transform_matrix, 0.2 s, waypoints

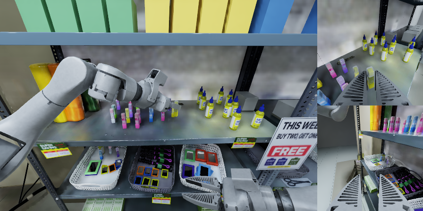R 330 -85 279, 35 87 -36, 93 -37 0, 50. L 570 -57 486, 60 -62 -50, -72 -70 1, 23. Base. Camera 54 23 749, 89 0 -45, 0 -100 0
right matrix: 0.137 0.927 0.348 0.330 0.328 -0.374 0.867 -0.085 0.935 -0.004 -0.356 0.279; gripper: 0.050
left matrix: 0.356 -0.716 0.600 0.570 -0.356 -0.698 -0.621 -0.057 0.864 0.007 -0.504 0.486; gripper: 0.023
base: 0.000 0.000 0.000

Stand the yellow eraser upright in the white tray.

right matrix: 0.136 0.927 0.350 0.330 0.330 -0.375 0.866 -0.085 0.934 -0.003 -0.357 0.279
left matrix: 0.353 -0.694 0.628 0.556 -0.336 -0.720 -0.607 -0.048 0.873 0.003 -0.488 0.506; gripper: 0.019
